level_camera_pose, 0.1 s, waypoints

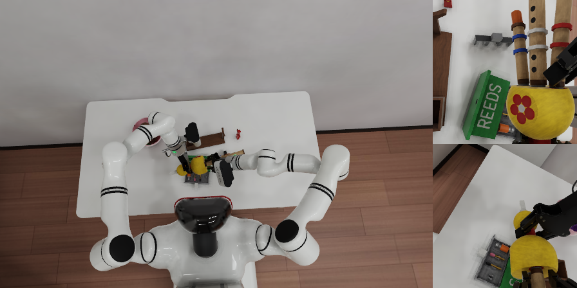R -32 1112 258, -60 78 17, -29 -41 86, 30. L -120 1153 249, 22 93 -30, 20 -35 -92, 30. Camera 1300, 0 95 30, 100 0 0
R492778315440578517471459586030 L470788312522593470520465408030

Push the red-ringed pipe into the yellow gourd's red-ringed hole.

R496774314440578516470459586030 L470788312522593470520465408000
